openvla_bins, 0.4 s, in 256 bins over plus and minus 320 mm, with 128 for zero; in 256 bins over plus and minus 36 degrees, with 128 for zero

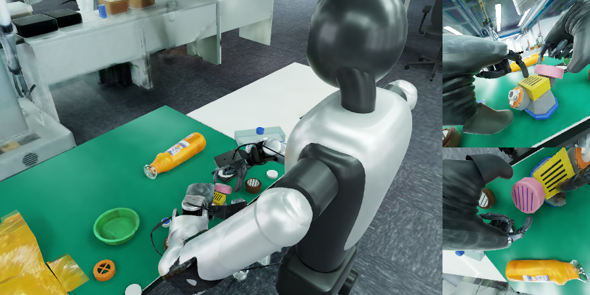R 11 127 1206, -27 96 7, -73 -25 63, 80, tips 36 87 126, 40 164 138, 23 110 67, 1 114 69, -21 114 67. L -25 191 1146, 10 54 84, 19 81 -55, 69, tips 68 -90 133, 74 -150 141, 47 -101 73, 25 -111 71, 5 -114 70. Camera 886, 0 -81 -58

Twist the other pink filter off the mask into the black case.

127 130 128 128 128 128 201 128 128 128 128 128 128 128 128 128 128 128 128 128 128 128 128 130 129 128 128 128 177 128 128 128 128 128 128 128 128 128 128 128 128 128 128 128
